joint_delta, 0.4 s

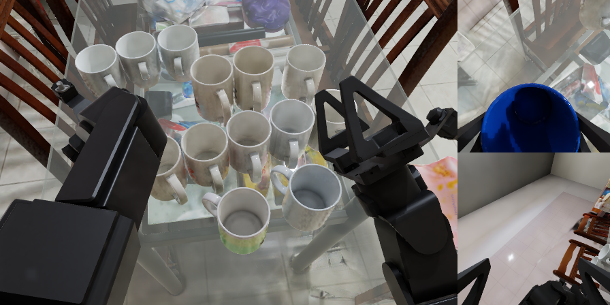R joints -27 7 19 -69 -95 30 13, 581 -80 293, 71 50 49, 57 0 -82, 100. L joints 59 3 -9 22 21 57 -44, 648 259 86, 29 37 -88, 79 -61 0, 81. Camera 333 31 578, 52 2 -85, 1 -100 -2

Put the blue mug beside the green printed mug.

R500500500500500500500499 L488493485540476513448459
